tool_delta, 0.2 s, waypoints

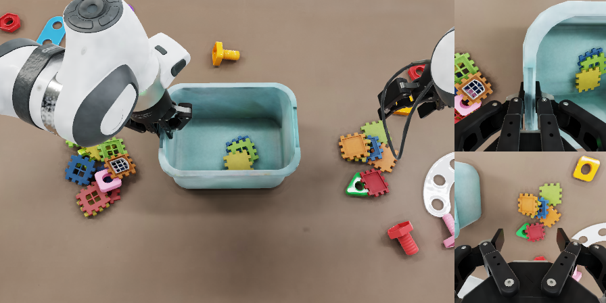R 308 690 353, -21 98 -1, 97 21 14, 78. L -110 755 346, 12 99 1, 99 -12 1, 14. Camera 856, 1 93 38, 100 -1 0

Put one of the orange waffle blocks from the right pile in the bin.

R515474603451497501501 L500500500501500501486
